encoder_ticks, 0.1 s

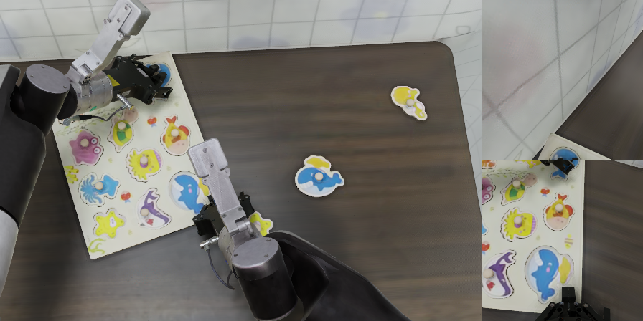R joints 19 11 -52 -97 59 46 -54, 428 41 18, 61 22 -76, 33 -94 0, 0. L joints -61 18 70 -30 -40 16 -38, 648 123 23, 47 -54 -70, -76 -65 0, 11. Camera 163 23 978, 32 -3 -95, -8 -100 0
2262,2170,1453,950,2720,2567,1429,0,1358,2257,2848,1705,1592,2229,1621,11

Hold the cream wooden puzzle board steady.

2260,2169,1453,952,2723,2572,1427,0,1358,2258,2848,1703,1592,2232,1621,0
